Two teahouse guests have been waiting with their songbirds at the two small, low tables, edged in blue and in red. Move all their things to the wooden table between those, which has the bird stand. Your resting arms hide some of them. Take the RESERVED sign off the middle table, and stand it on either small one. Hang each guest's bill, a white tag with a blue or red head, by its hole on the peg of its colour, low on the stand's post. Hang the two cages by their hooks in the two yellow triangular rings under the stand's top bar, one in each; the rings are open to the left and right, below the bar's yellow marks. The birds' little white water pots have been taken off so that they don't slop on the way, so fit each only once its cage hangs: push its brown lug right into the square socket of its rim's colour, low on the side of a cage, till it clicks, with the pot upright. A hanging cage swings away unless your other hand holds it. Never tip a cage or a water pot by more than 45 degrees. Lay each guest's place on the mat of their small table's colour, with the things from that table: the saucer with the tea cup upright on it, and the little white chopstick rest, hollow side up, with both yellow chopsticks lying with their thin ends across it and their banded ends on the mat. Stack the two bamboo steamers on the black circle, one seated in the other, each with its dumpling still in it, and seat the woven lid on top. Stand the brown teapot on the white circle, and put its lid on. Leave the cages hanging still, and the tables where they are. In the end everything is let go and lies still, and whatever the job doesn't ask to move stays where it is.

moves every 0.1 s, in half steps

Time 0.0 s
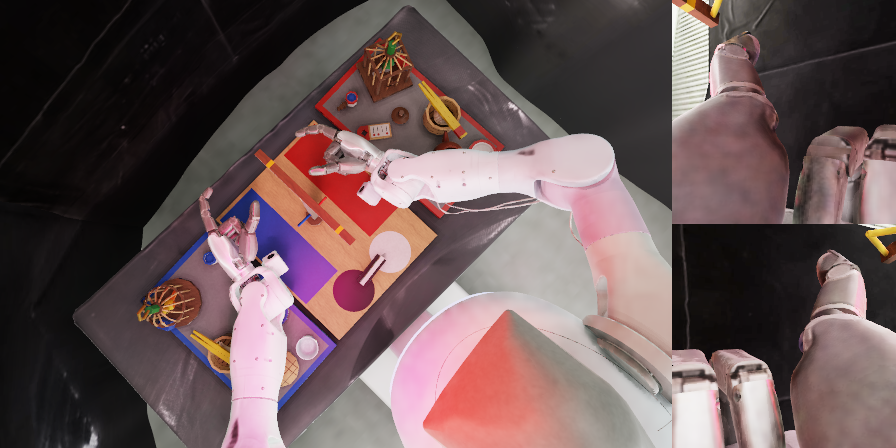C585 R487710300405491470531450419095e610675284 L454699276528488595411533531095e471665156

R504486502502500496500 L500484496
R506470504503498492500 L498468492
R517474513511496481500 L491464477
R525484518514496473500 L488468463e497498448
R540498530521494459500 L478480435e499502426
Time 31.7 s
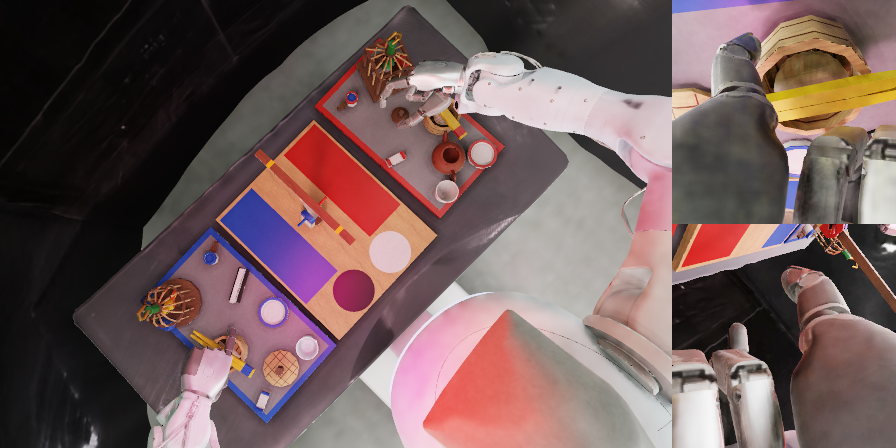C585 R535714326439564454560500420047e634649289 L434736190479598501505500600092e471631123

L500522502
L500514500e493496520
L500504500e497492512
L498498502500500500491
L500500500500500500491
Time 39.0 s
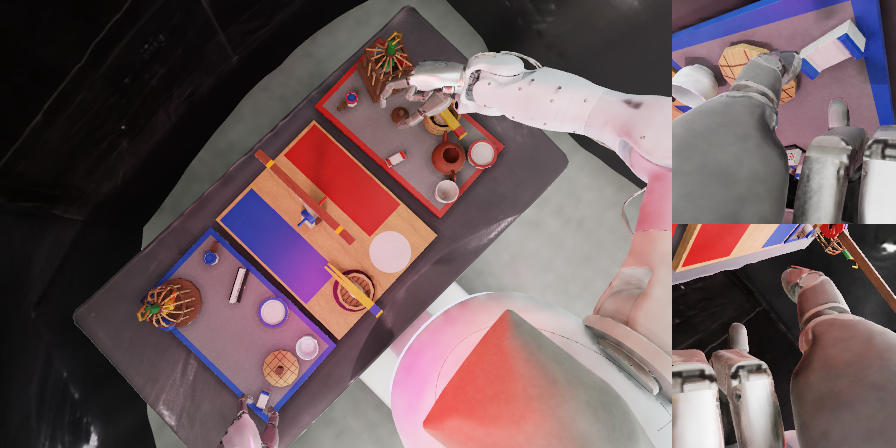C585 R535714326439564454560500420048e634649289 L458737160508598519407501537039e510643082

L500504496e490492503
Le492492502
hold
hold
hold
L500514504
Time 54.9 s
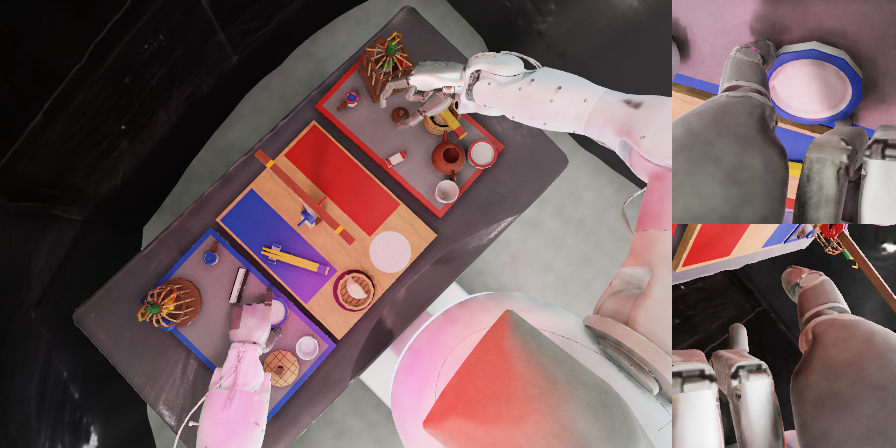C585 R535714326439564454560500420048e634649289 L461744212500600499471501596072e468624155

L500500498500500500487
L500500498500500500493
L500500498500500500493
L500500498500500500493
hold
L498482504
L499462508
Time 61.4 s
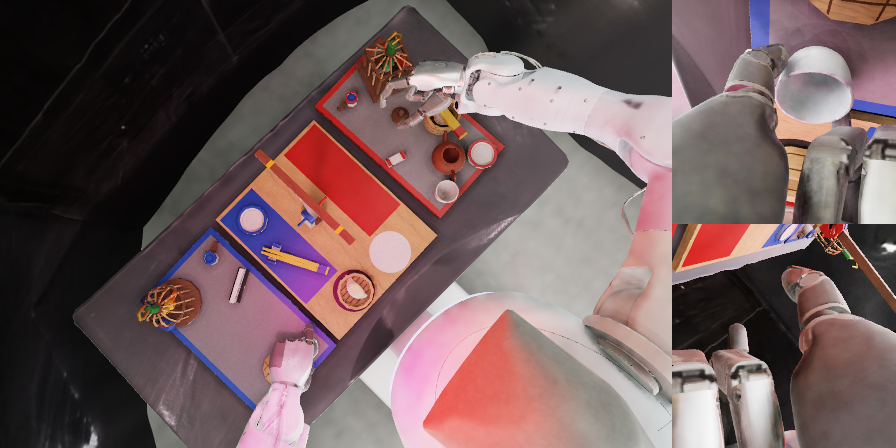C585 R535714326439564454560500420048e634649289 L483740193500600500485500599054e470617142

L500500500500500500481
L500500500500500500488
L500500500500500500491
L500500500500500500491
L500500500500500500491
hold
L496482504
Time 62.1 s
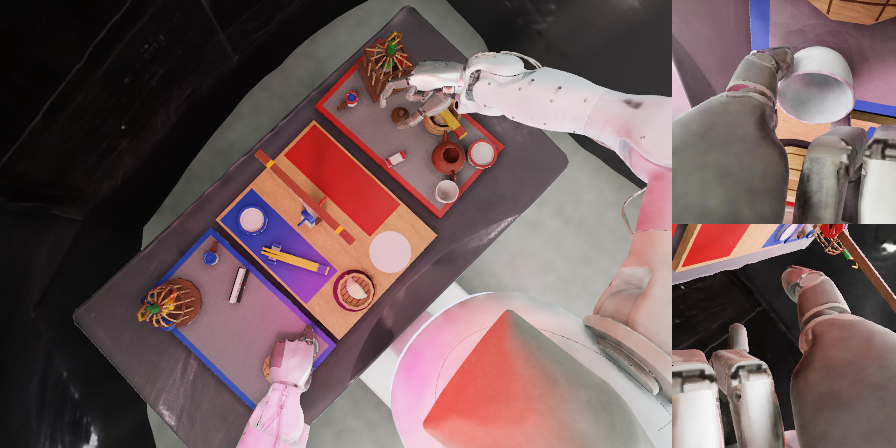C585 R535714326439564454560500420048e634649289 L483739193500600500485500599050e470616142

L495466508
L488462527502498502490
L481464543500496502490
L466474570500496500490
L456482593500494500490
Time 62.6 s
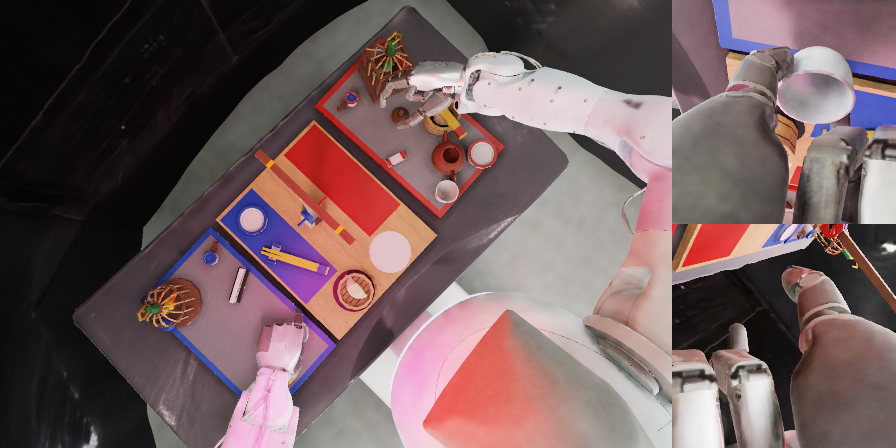C585 R535714326439564454560500420048e634649289 L477730206499600501482499598050e472612145

L454490605500494500490
L451494611500494500490
L451496611500494498490
L453496613500496498490
L453498613498496500490
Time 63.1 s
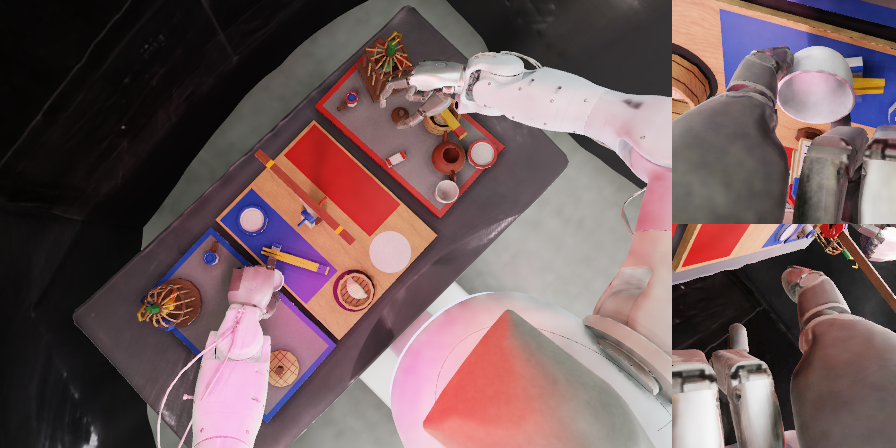C585 R535714326439564454560500420048e634649289 L463728236500600501476499597050e471618163

L451498613498494500490
L451498613500494500490
L451498611500494500490
L462506593500494500490
L471512578
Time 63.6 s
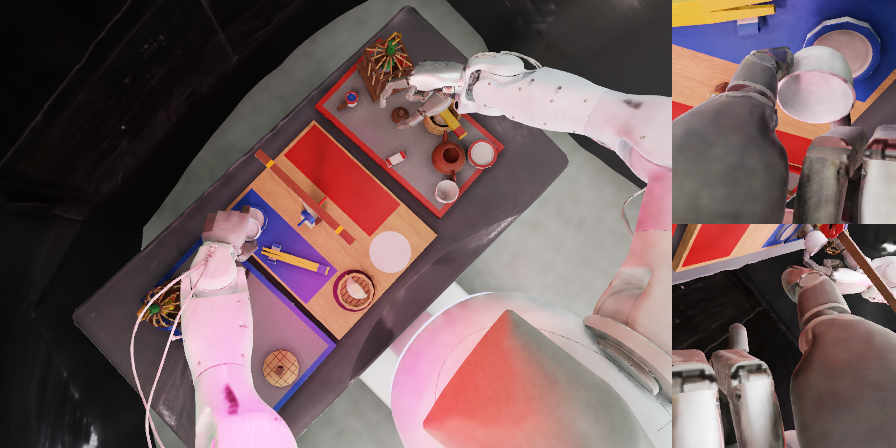C585 R535714326439564454560500420048e634649289 L450728264499600501470499596050e475630181

L483522549500498498490
L494528526
L499520508
L502506502
hold
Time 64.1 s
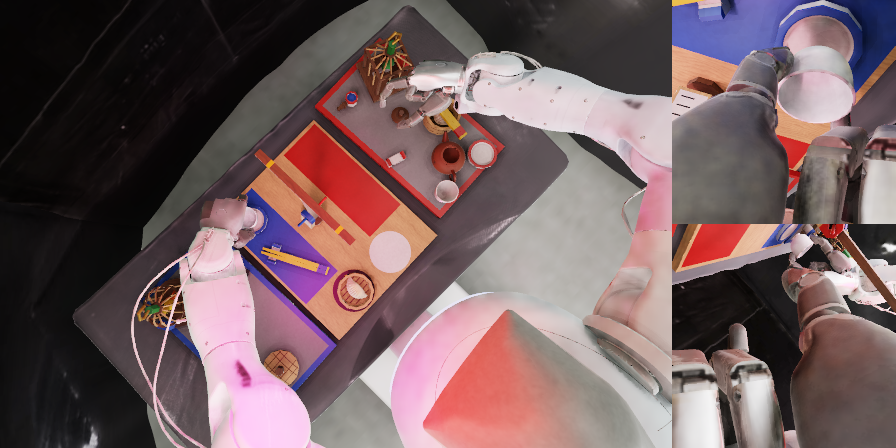C585 R535714326439564454560500420048e634649289 L448732269500600501470499595050e478639186

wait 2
L502514500500500498490
L502528500500500496490
L504528498
L502522500
L500512500500500500504
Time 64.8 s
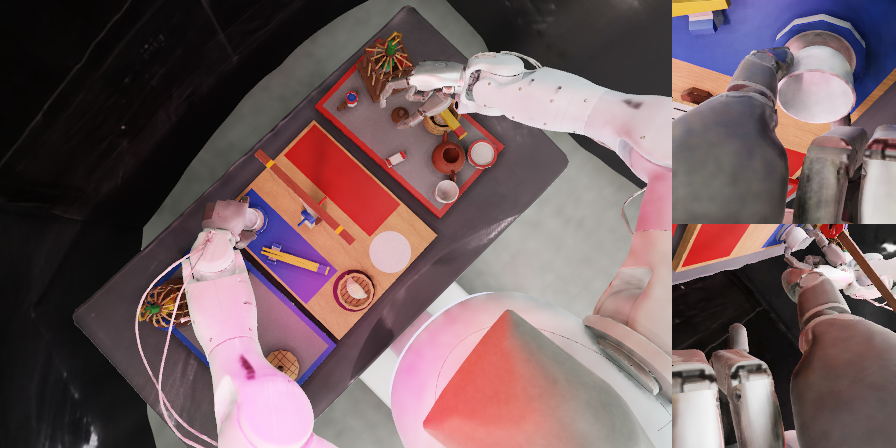C585 R535714326439564454560500420048e634649289 L448737269502600500470500595050e478643187

L502504500
L502498502502500500514
L500498502502500500505
L498498500500500500512
L500498500500500500511
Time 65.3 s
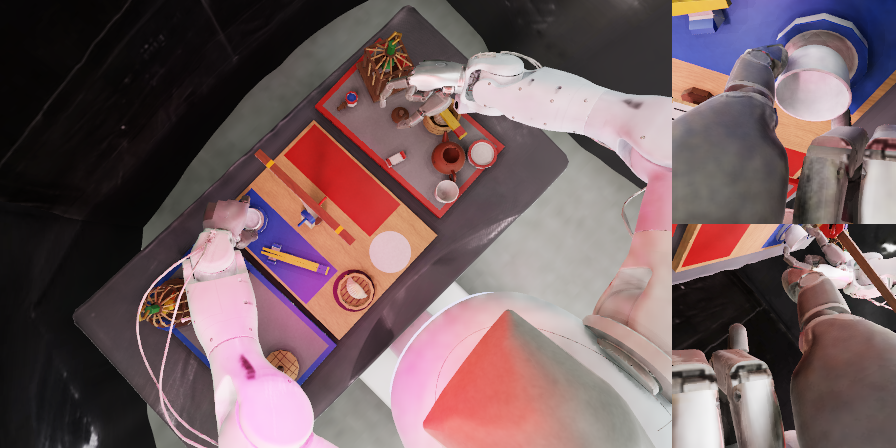C585 R535714326439564454560500420048e634649289 L448737269502600501470500595059e478643187

L500500500500500500506
hold
hold
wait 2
R504512498510496493500 L500480498
R508522494519492485500 L500460498
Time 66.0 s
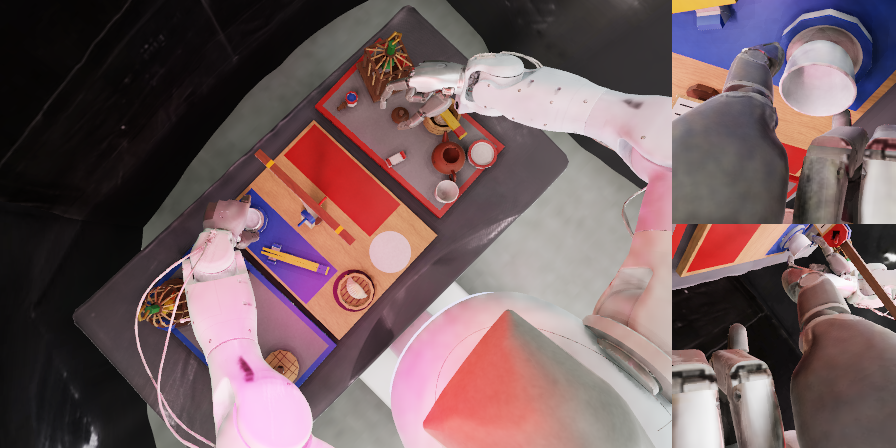C585 R536716326443569455562501422048e634648289 L449735269502600501470500595061e478640186

R523530489533482478500 L496438494496498500500
R537534488542472471500 L497428486494498500500
R555524487546466471516 L497442476492496502500
R569512484547460475516 L498464466490494501500
R584502491547456479520 L500482444492496497500
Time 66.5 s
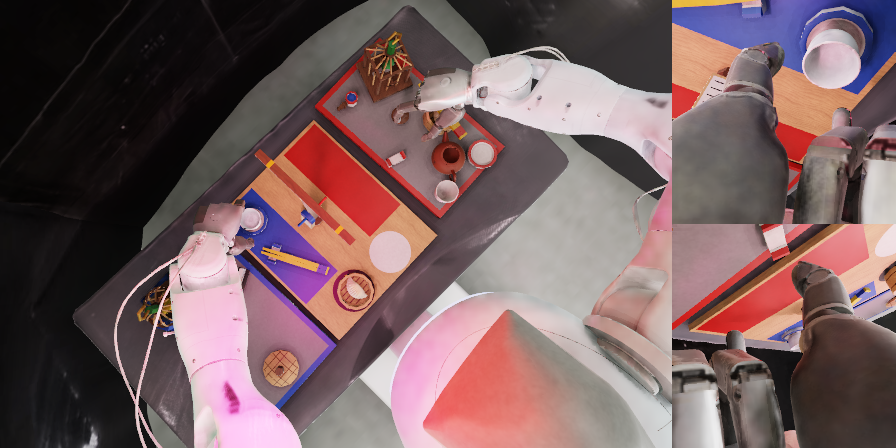C585 R550723322474594477585511448065e640643287 L449722262503600494467507594061e475627180

R590492496545454481514 L501492426496496492500
R581490509541454483518 L496484410507500486500
R569490520537456486513 L496468402517504481500
R550498537535458486513 L480466405515502489500
R535504550533460486509 L469468414514502497500
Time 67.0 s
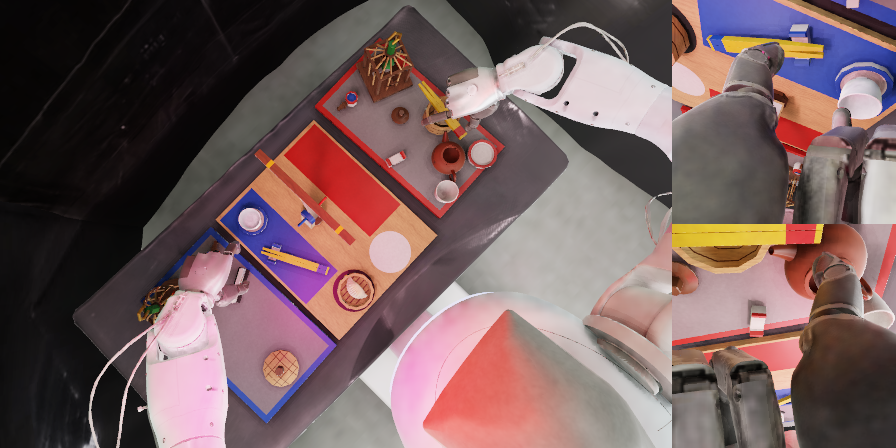C585 R569722327493600506599508491090e646639284 L447716238514599502470503595061e470620159

R519516553527464486505 L457478425507502510500
R510522564525468486500 L448490433497500522500
R501530542515478491500 L457494459495498520500
R499536520508488496500 L468498474497498514500e501496480
R500522508 L483500489499500508500e499502486
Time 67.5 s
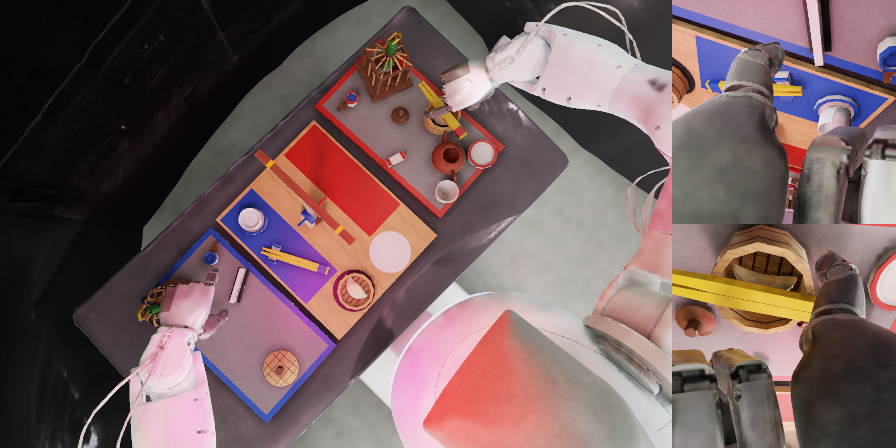C585 R571729338498598520599500512092e630632290 L437714225500600500470500595061e470616149

R500506500e484494503 L496500496
Re488492501
hold
hold
hold
R496514502500502500500
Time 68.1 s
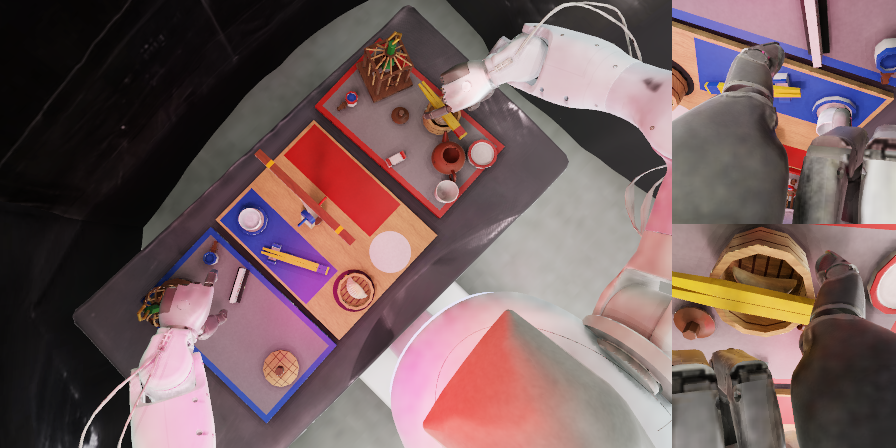C585 R570730338498598521599499512092e628632290 L437714225500600500470499595061e470616148

R492530504
R494532502
R498528500500502500500
R500524502
R500522502e474506504
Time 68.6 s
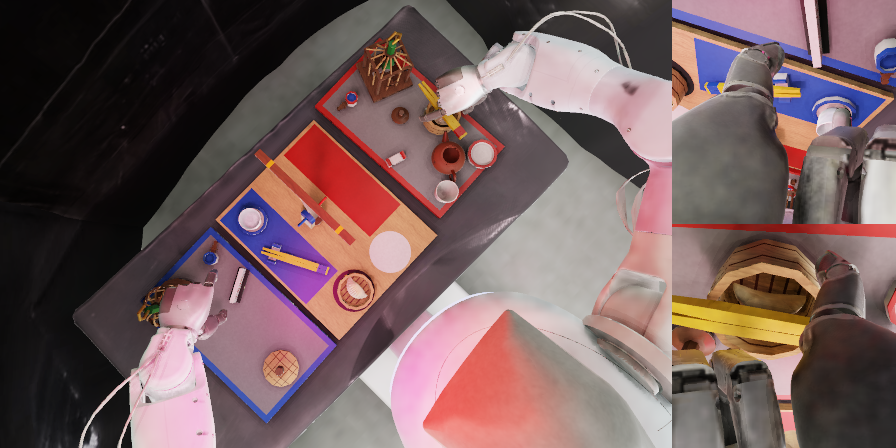C585 R570737339498598521599500511092e624636291 L437714225500600500470499595061e470616148

R500514500e478500503
hold
R500500500500500500491
R500500500500500500491
R500500500500500500482
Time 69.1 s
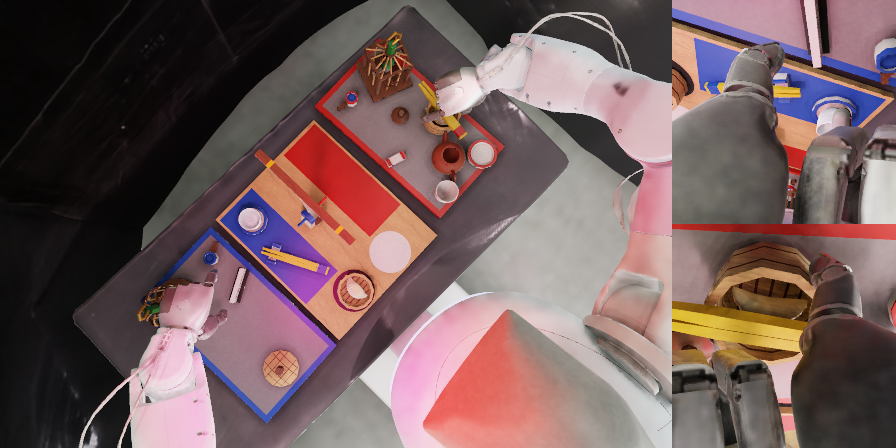C585 R569738339498598521599500511084e622635291 L437714225500600500470500595061e470616148

R498500500500500500487
R500500500500500500492
R500500500500500500493
R500500500500500500493
hold
R502490508500504500460
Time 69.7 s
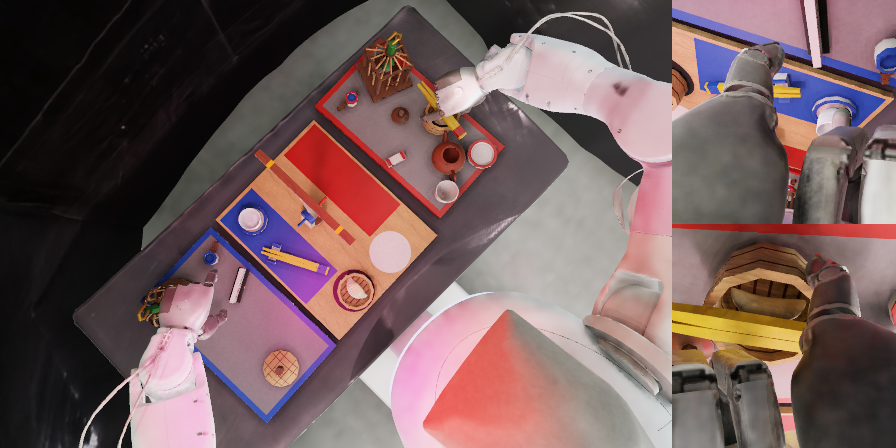C585 R569738339498598521599500511082e622635291 L437714225500600500470500595061e470616148

R503482516500508500490
R504472528500514500490
R502464536500518500490
R498454532500520500490
R496450526500522500490
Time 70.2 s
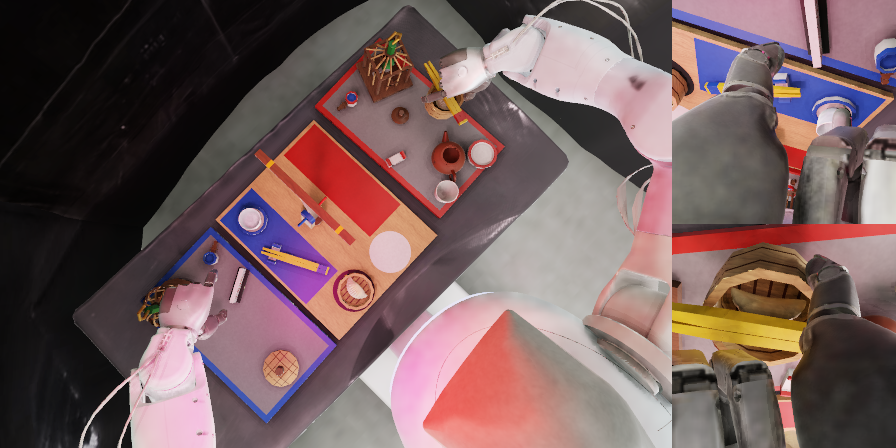C585 R569728346501598521600500496082e624631291 L437714225500600500470500595062e470616148

R490452507500518500490e503462492
R485454489500514500490e503456490
R474456464
R468462444500500500490
R470468434500494500490
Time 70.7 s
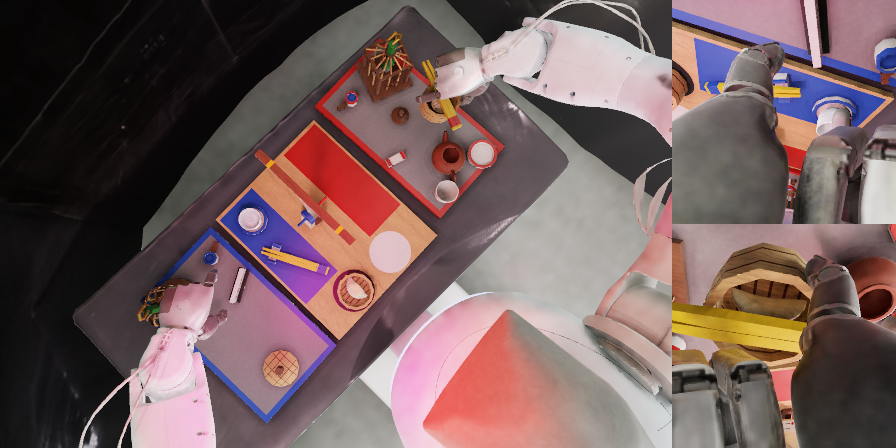C585 R563718337503598520599500489082e627620287 L437714225500600500470500595062e470616148

R469472426500492500490
R467476424500492500490
R467480424500490500490
R469484422500490500490e493464486
R469486422502490500490e489466487
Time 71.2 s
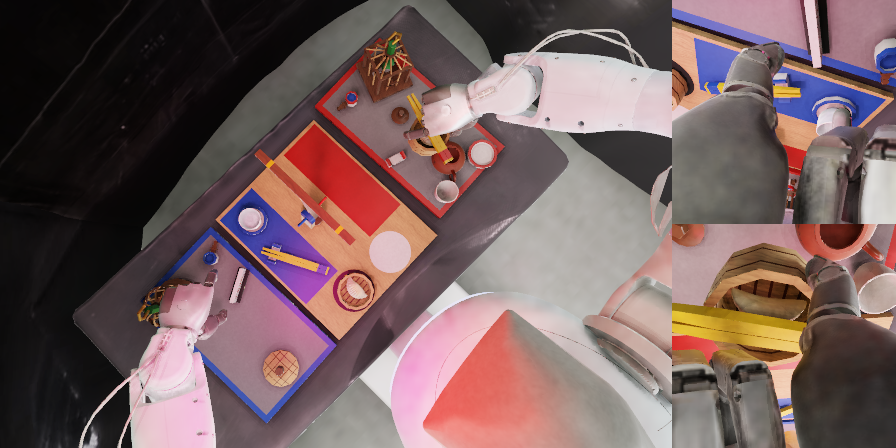C585 R555712316501598520600500497082e629612284 L437714225500600500470500595062e470616148

R467486422502488500490
R467488422500488500490
R467490422500488500490
R467492420500488500490
R467494420500488500490
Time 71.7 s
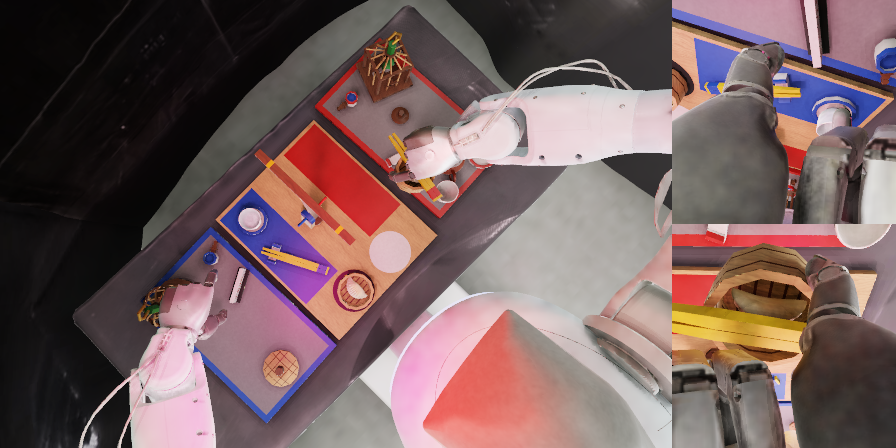C585 R546710294498598520600500508082e625607282 L437714225500600500470500595062e470616148

R467496422500490500490
R467498420500490500490
R467500420500488500490
R467502420500488498490
R465504420502490498490
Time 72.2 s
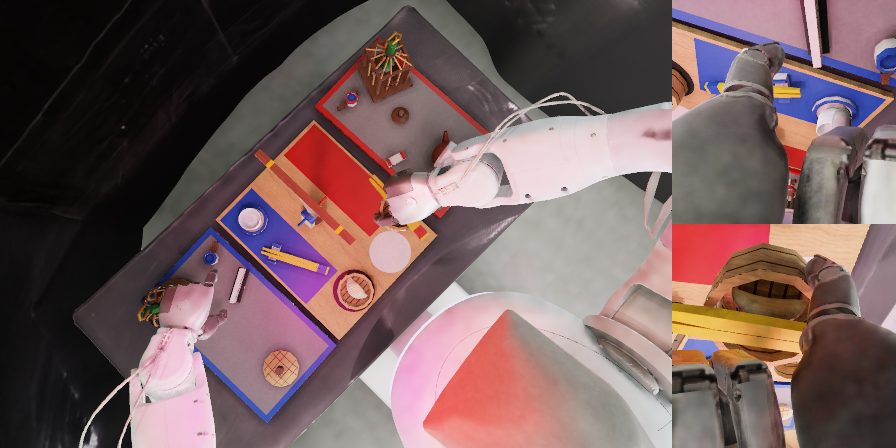C585 R536709273496598520598500518082e615604281 L437714225500600500470500595062e470616148

R465508420502492500490
R465510420500492500490e450508501
R465512420500492500490
R463514420500492500490
R461518420500492498490
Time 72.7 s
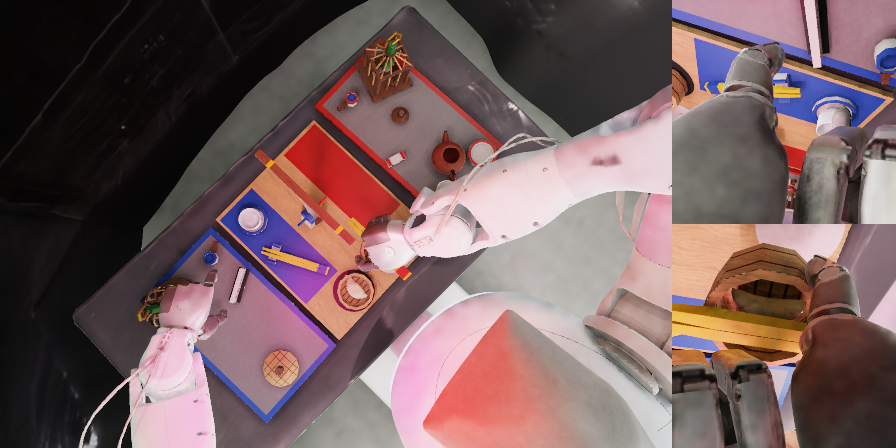C585 R526712251494598520597500525082e600606280 L437714225500600500470500595062e470616148

R461520422500494498490
R463524424500494500490
R463528426
R468528440
R473528452500496498490
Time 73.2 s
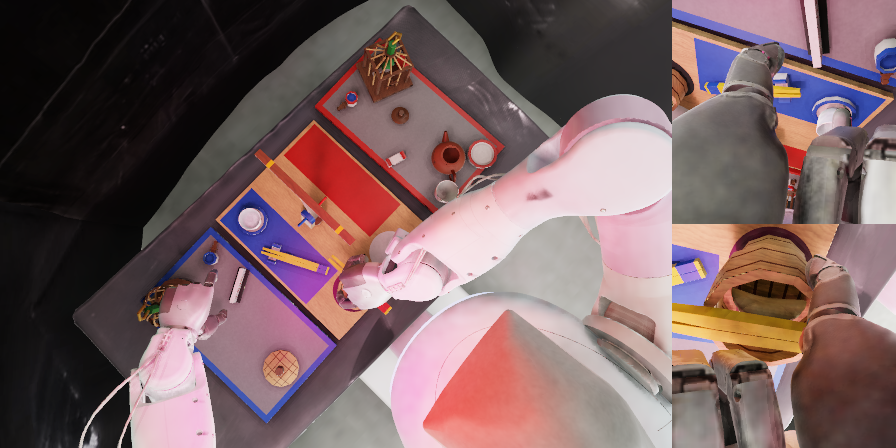C585 R516719233494598520596500529082e582612276 L437714225500600500470500595062e470616148

R482526467
R489524479
R495514490
R500504498e500510506
hold
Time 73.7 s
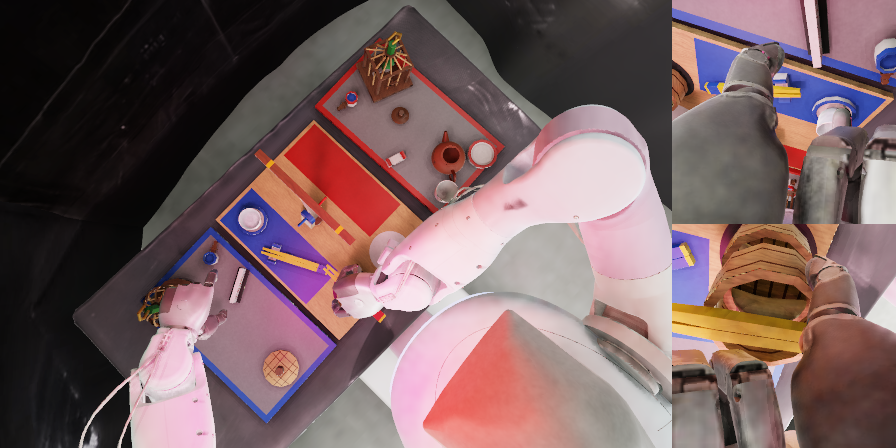C585 R514722230494598520596500529082e577616275 L437714225500600500470500595062e470616148

hold
hold
hold
R500512502500502502490
R502526504
R502526502
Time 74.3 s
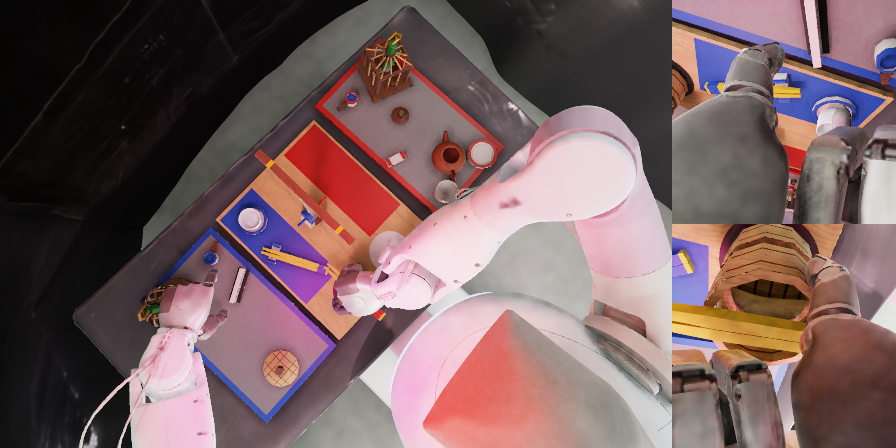C585 R515726230494598520596500529082e576618276 L437714225500600500470500595062e470616148

R500520500
R500512498498500500505e503520510
R500504498e507516512
R500500500500500500514
R500498500500500500505
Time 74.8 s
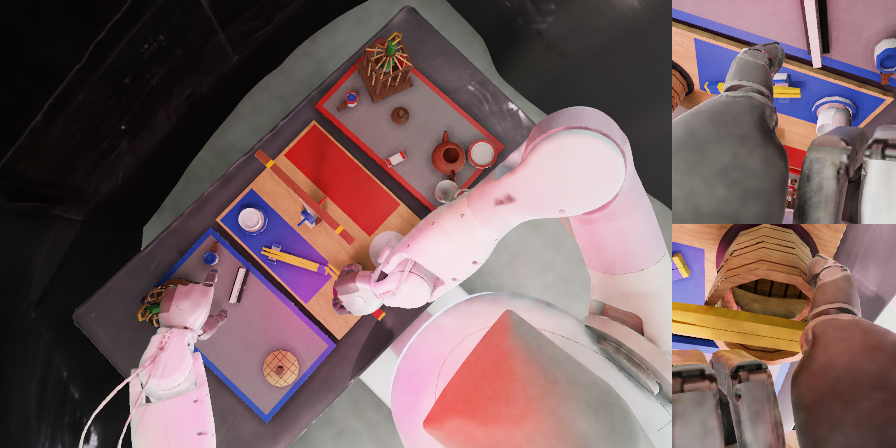C585 R515728230494598519596501529085e576621277 L437714225500600500470500595062e470616148

R500498500500500500510
R500498500500500500510
R500500500500500500505
hold
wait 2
R500480504
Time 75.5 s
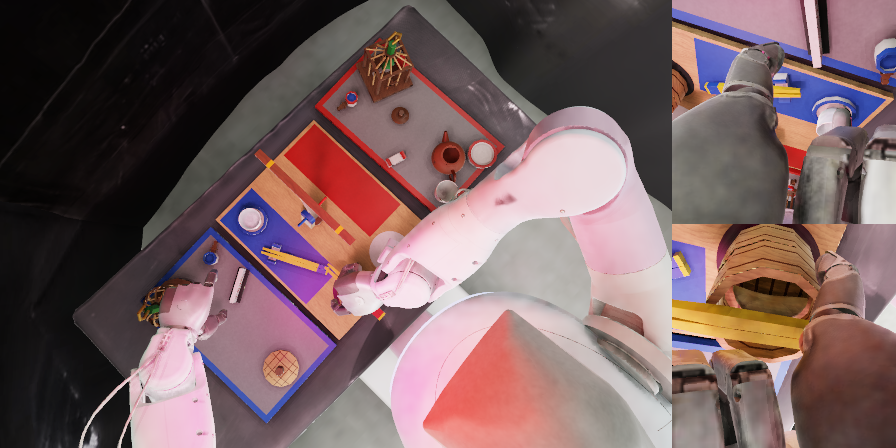C585 R515727230494598519596501529092e578621278 L437714225500600500470500595062e470616148

R500462508498500502500
R498456526496502506500
R497458540494502506500
R502472566495500508500
R507484588497498510500
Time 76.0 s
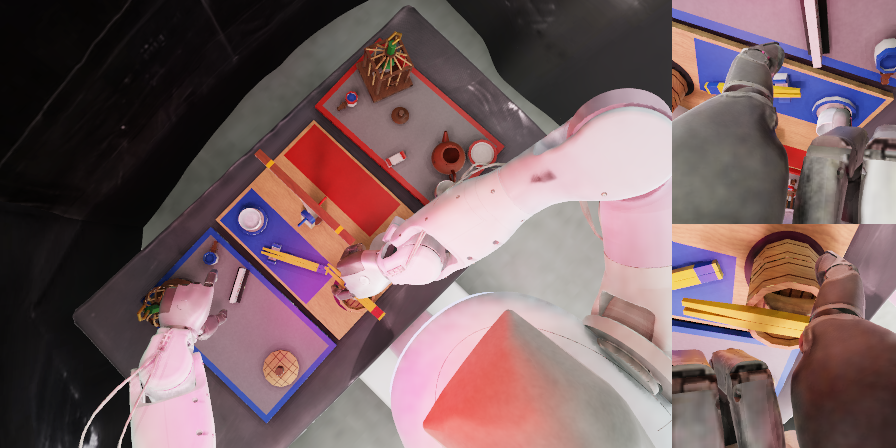C585 R515718241488598515595507529092e589615281 L437714225500600500470500595062e470616148

R519500609503496510491
R530512620508494507491
R542522622512492505489
R548526619516492503494
R553528617518492501491
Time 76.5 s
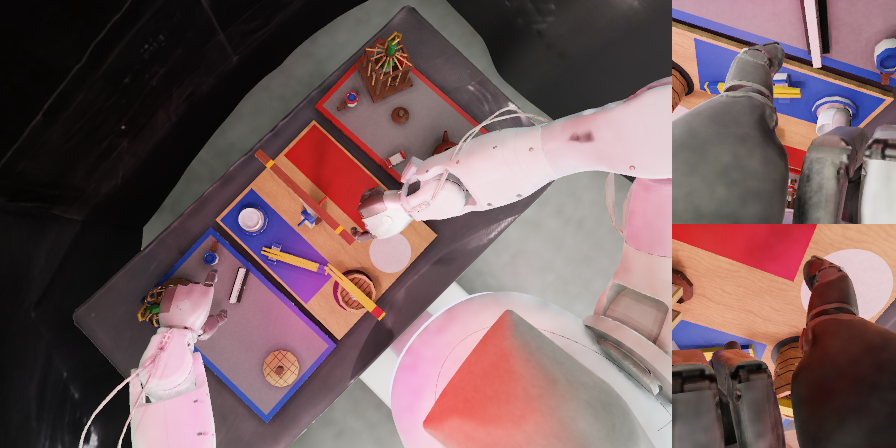C585 R525723273482595525593508537077e604616286 L437714225500600500470500595062e470616148

R555530615516492499494
R555528617514494497493
R555524617514494497500
R546524599512496497500
R539526584508498498500
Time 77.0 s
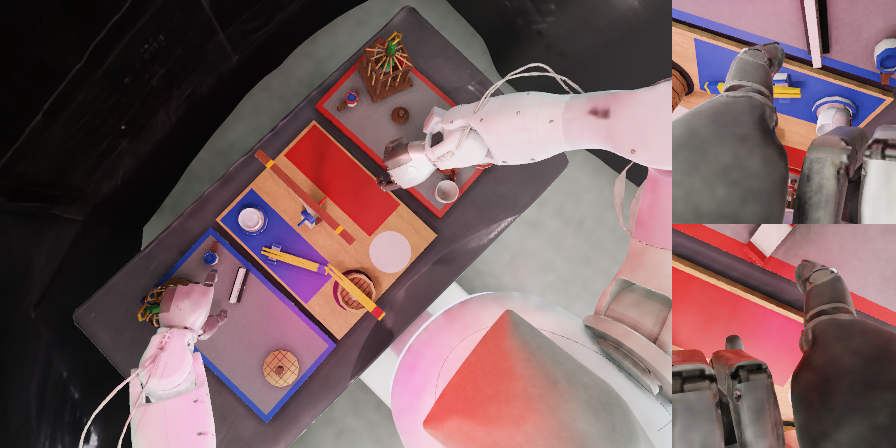C585 R539730303482592536591501542067e610619288 L437714225500600500470500595062e470616148

R525530555
R512532529
R503518512
R500504502e488498499
Re490494497
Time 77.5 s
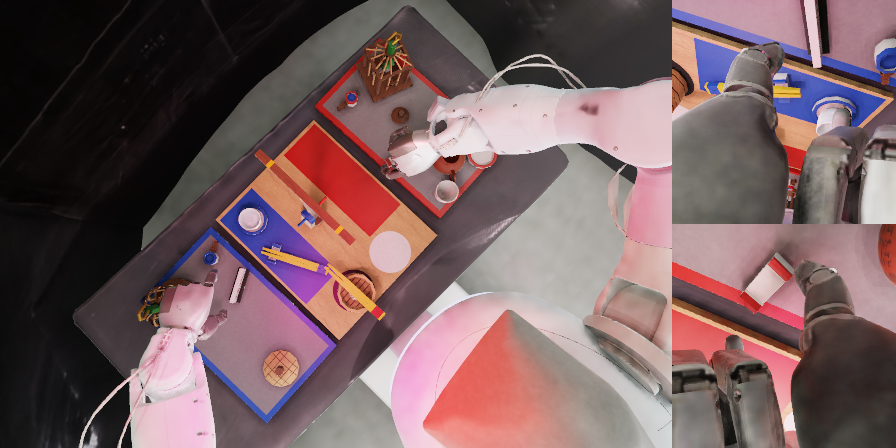C585 R541734308483592536591500542067e609623289 L437714225500600500470500595062e470616148

hold
hold
hold
R498514502500496500500
R496528504500494500500
R498532502
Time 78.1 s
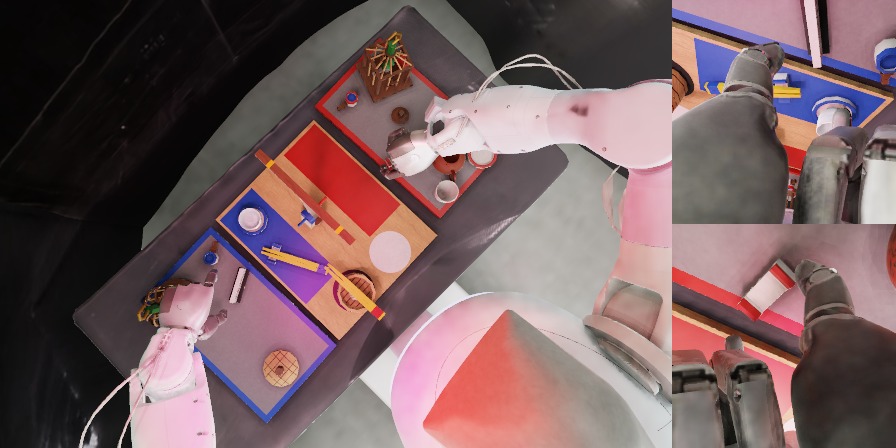C585 R541738309482592536590500545067e607625289 L437714225500600500470500595062e470616148

R498528502500496500500
R498524502e470510498
R500524502e468506496
R500514500
R500504498
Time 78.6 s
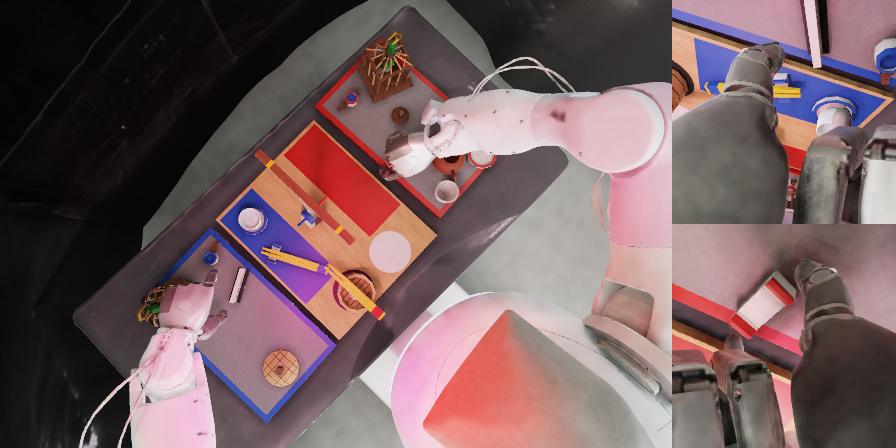C585 R541743309481592536589500546067e602628289 L437714225500600500470500595062e470616148

R498500500500500500483
R498500500500500500483
R500500500500500500480
R500500500500500500488e486494495
R500500500500500500493e486494495
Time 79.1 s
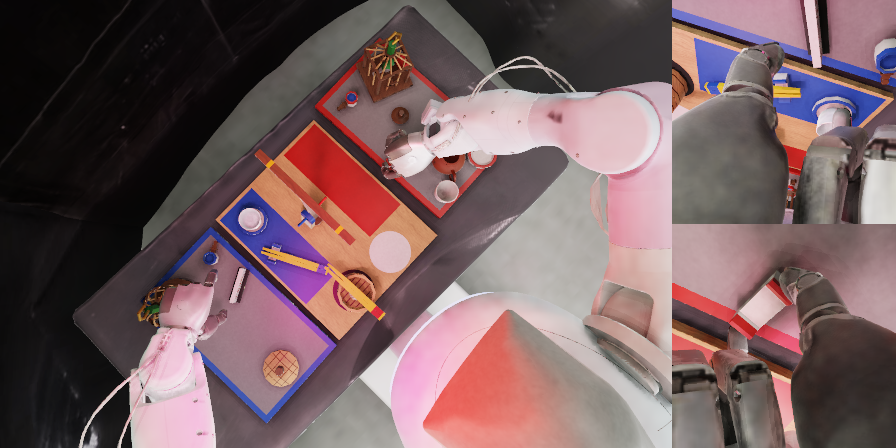C585 R540743310481591536589500546046e600627289 L437714225500600500470500595062e470616148

R500500498500500500493
R500500500500500500493
hold
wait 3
R498482498500500500460
R496462498
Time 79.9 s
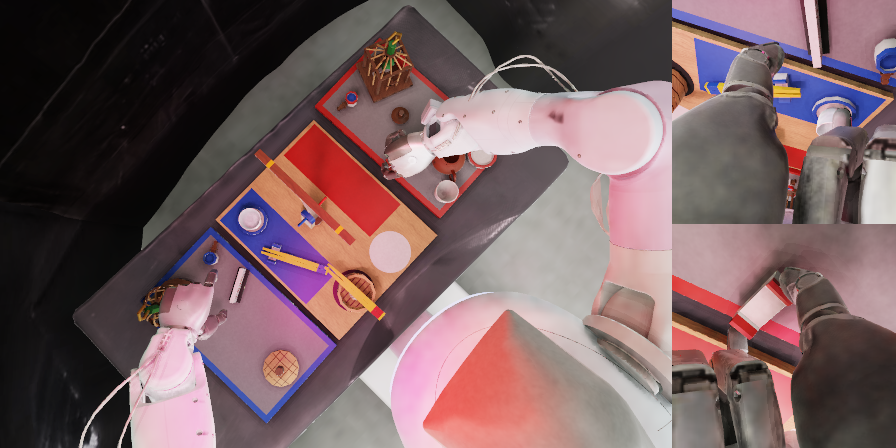C585 R540740309481592535589501546046e600625288 L437714225500600500469500595062e470616148

R486458497
R478464493500504500490
R455476485500506500490
R439488480500506500490
R420494471500506500490
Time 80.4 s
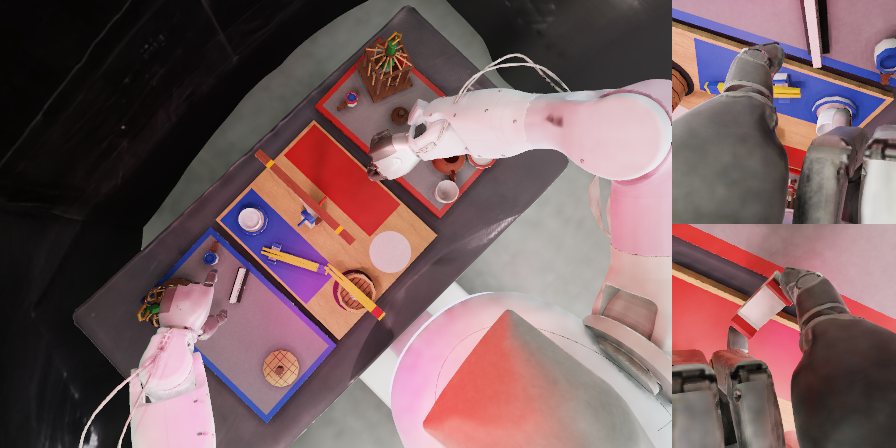C585 R528733306482592536591501542046e596621286 L437714225500600500469500595062e470616148

R406494468500506500490
R420500471500506500490
R440504478
R463518486500504500490
R477532491
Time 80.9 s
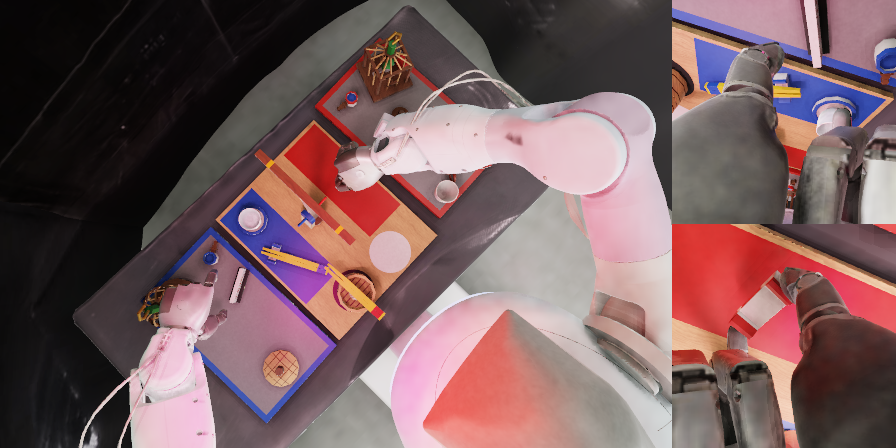C585 R512735300484592537593501538046e585626283 L437714225500600500469500595062e470616148

R492536497
R498534498
R500528498
R500520498
R500510500500500500504
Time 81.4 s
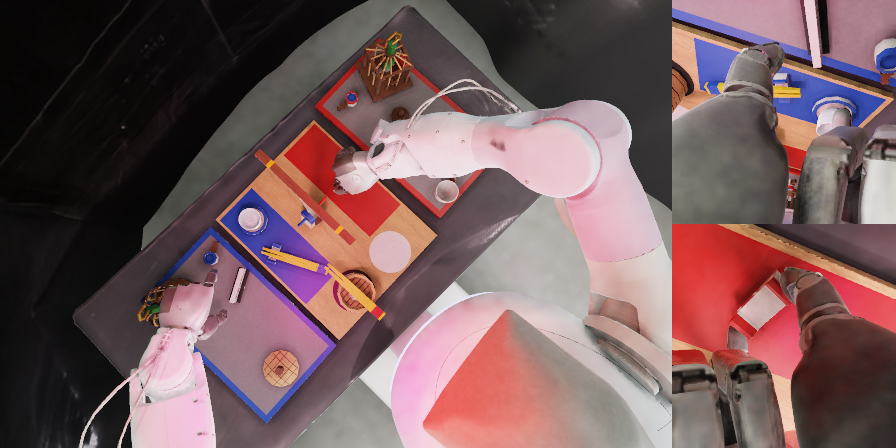C585 R511742299484592537593501537046e582631283 L437714225500600500469500595062e470616148

hold
R500500500500500500514
R500500500500500500505
R500498500500500500512
R500498500500500500511
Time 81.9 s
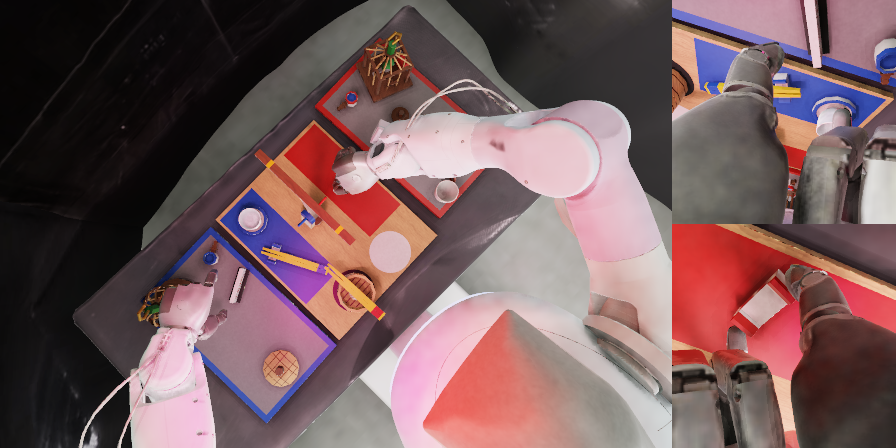C585 R511742299484592537593501537054e582631283 L437714225500600500469500595062e470616148

R500500500500500500506
hold
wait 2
R502478496
R503456492
R507438482500496498500
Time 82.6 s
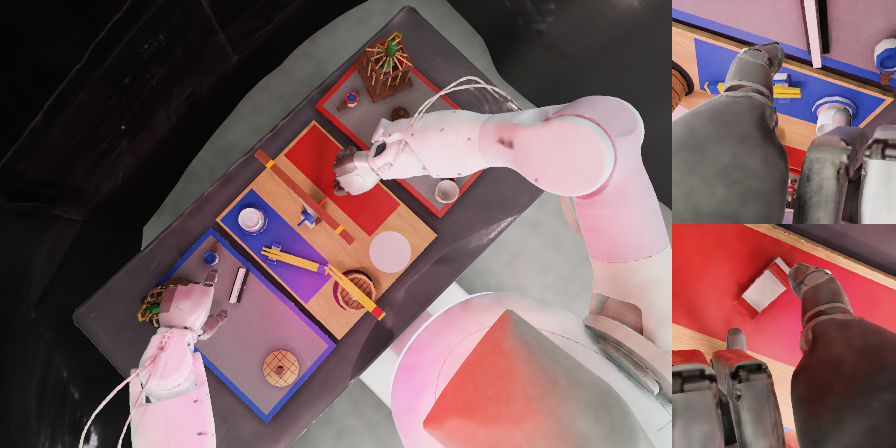C585 R512736297484592536592501538057e584626283 L437714225500600500469500595062e470616148

R510434467498492496500
R513448447494488496500
R516462431492486497500
R518474403490484499494
R519480381490482503494
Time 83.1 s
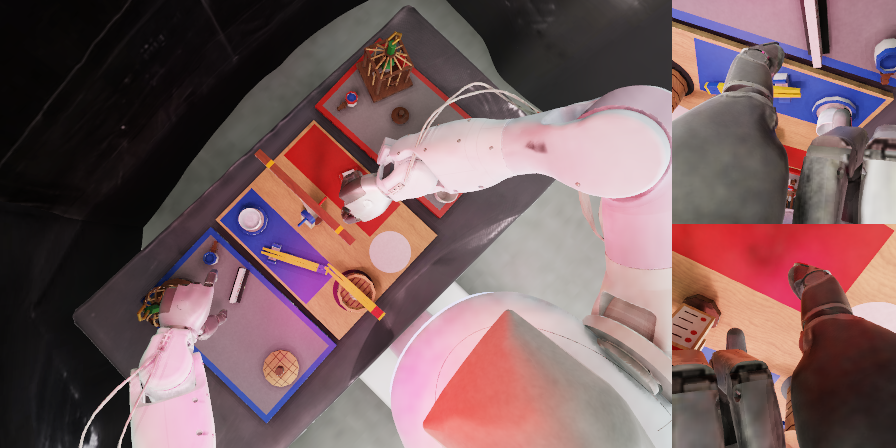C585 R516725277482595527587502550055e588614281 L437714225500600500469500595062e470616148

R514478373492484506490
R508472371493486508493
R504466372495488510491
R502462372495488512494
R499462382495482508489
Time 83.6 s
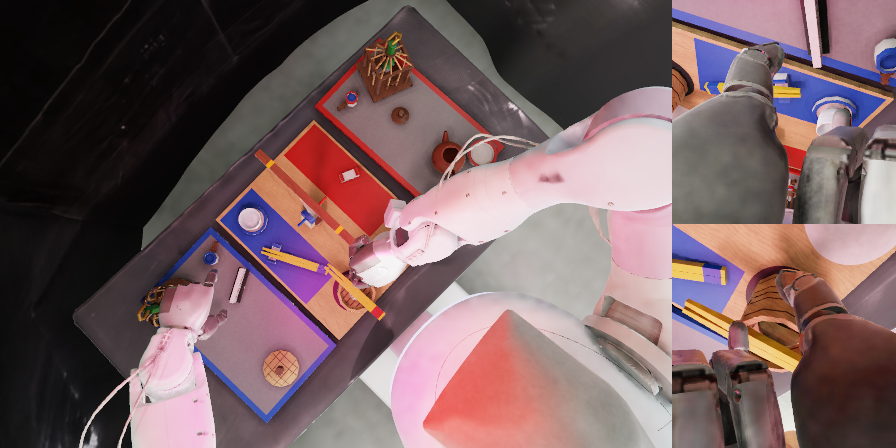C585 R518717242471594518579513560037e587608277 L437714225500600500469500595062e470616148

R495462390496476502491
R493476420498476496500
R491490448500476492500
R490510471498482494500
R493526486498488496500e480530507
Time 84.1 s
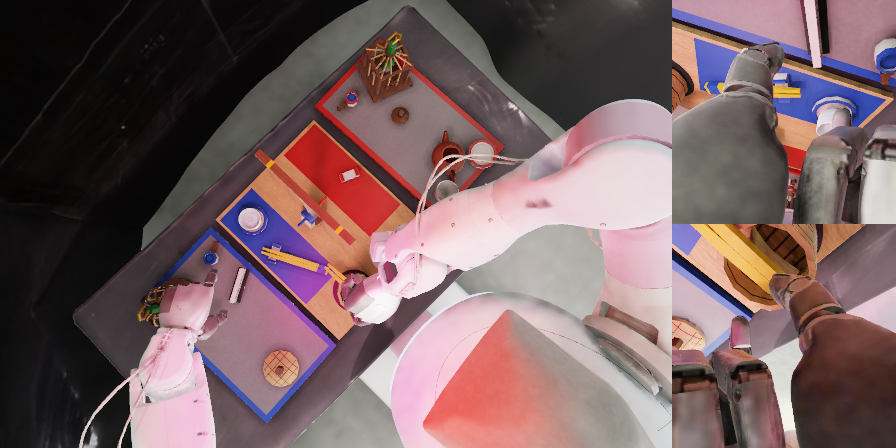C585 R516714226472595510566512574030e581607272 L437714225500600500469500595062e470616148

R498518496e493522510
R500504500
hold
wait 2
R498514500
R496528502
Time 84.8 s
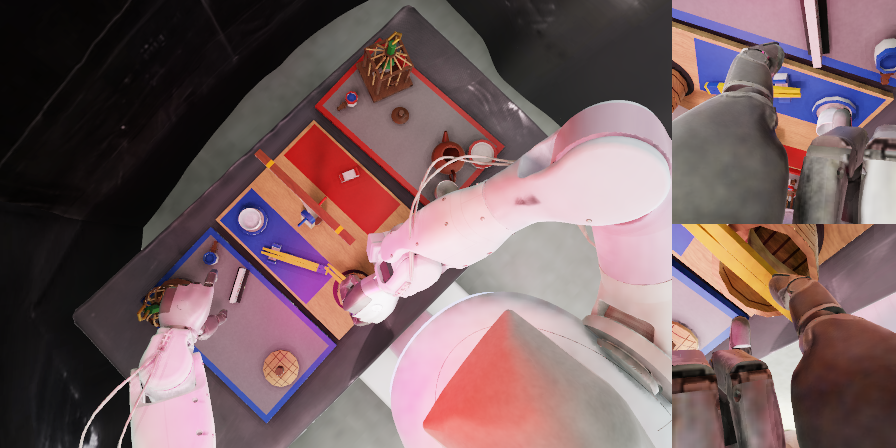C585 R515718226472596509565512575030e579610274 L437714225500600500469500595062e470616148

R498530502
R500526500
R498522500e497528512
R498520500e501528514
R500512500
